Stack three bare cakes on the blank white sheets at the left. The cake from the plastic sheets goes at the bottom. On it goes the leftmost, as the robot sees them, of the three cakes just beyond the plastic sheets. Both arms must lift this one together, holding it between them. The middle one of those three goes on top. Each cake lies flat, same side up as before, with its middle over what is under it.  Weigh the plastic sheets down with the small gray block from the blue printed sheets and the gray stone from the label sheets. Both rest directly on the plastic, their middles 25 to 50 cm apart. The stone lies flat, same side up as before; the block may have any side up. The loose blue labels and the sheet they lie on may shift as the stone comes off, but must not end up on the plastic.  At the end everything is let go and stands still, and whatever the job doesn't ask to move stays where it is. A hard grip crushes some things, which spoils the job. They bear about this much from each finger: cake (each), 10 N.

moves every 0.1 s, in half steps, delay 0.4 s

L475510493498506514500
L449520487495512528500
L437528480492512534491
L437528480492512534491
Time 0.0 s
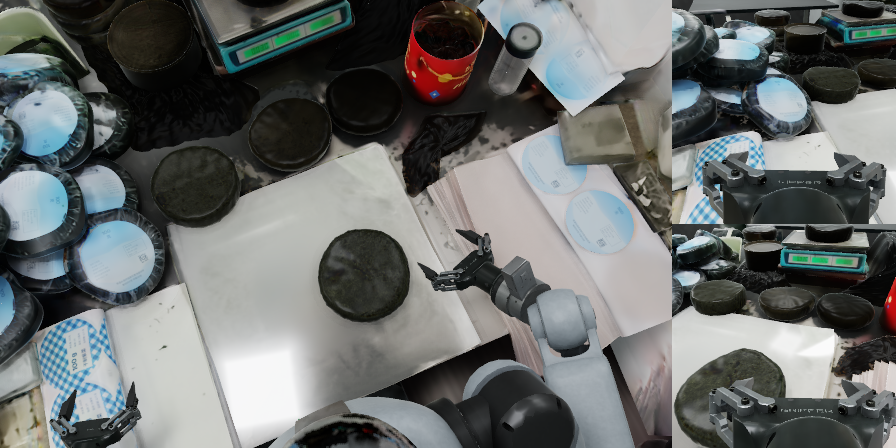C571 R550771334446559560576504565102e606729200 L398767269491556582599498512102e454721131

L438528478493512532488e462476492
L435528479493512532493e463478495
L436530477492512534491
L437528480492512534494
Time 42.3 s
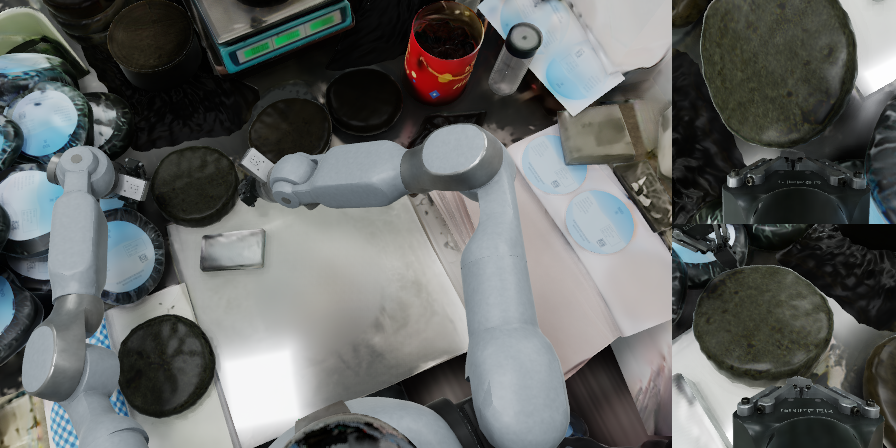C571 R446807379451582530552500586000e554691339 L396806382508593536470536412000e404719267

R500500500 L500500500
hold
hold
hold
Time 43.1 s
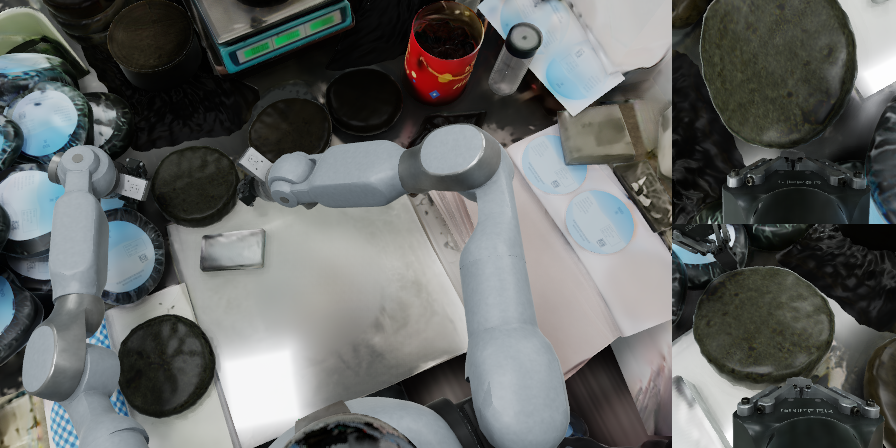C571 R446807379451582529552500586000e554691339 L396806382508593535470536412000e404719267

R496500500 L507500499
R494496498 L505496498
R494490498 L505494498
R494480498 L506484501
R494472499 L506478502
R494460504 L505464504
R493454501 L505456504
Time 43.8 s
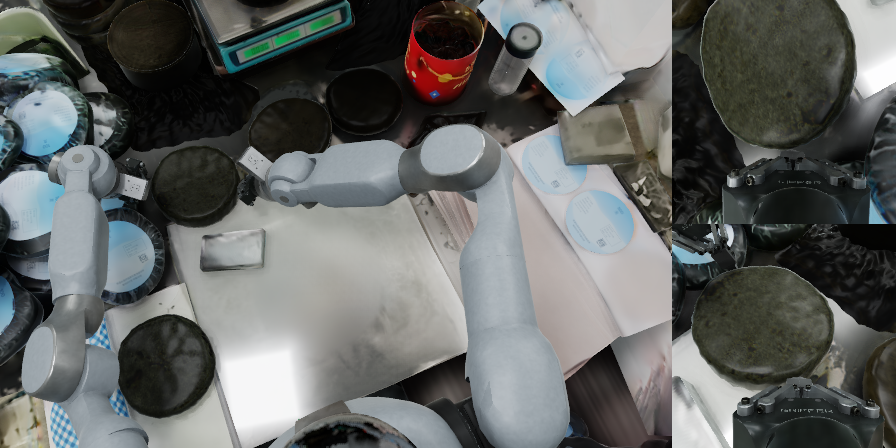C571 R446807379451582529552500586000e554691339 L396805382508593535470536411000e403719267

R493446501 L507448505
R496444500 L507446505
R495444502 L507446505
R493448501 L507450505
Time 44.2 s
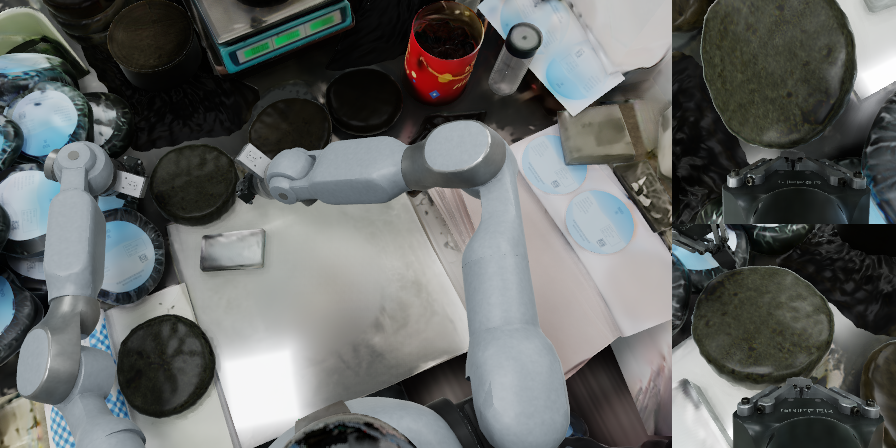C571 R446801379451582529552500586000e555688339 L396800381508593535471535411000e402718266

R494456499 L507460505
R494464499 L507466505
R496478500 L506480502
R495488502 L506490502
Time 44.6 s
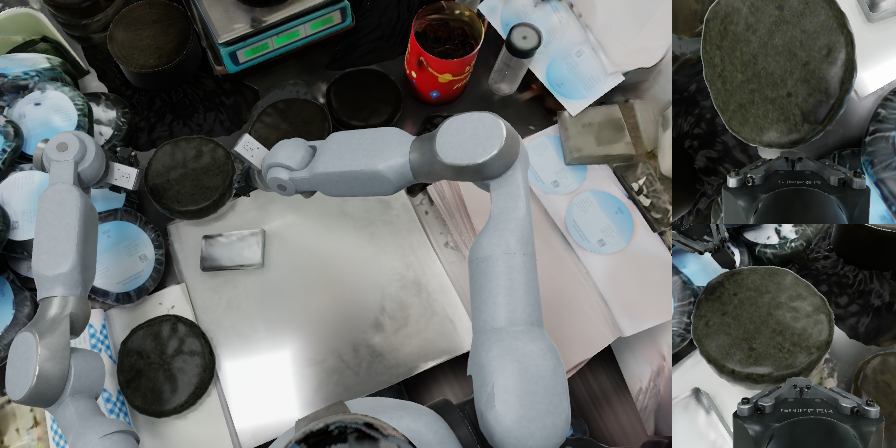C571 R446792379451582529552500585000e558683340 L396792381508593535471535411000e400716265

R496494500 L506498502
R494494499 L506498502
R494494499 L506498502
R494494499 L506498502
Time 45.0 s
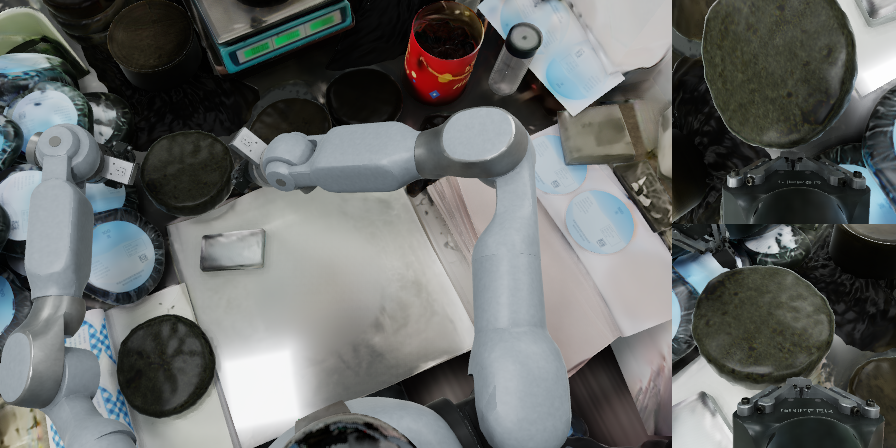C571 R446788379451582529552500586000e559680340 L396787382508593535470536411000e398714265

R494494499 L506498502
R494494499 L506498502
R494496498 L504498502
R494496498 L504498502
R494492489 L504496491
R493488480 L504492480
R493482466500496500500 L502488464500498500500
R493478460500494500500 L503484453500496500500
R494478454499494502500 L504482445502496501500
R495482450499494502500 L505484443502496501500
R494488447500492500500e503482499 L507490438500496500500
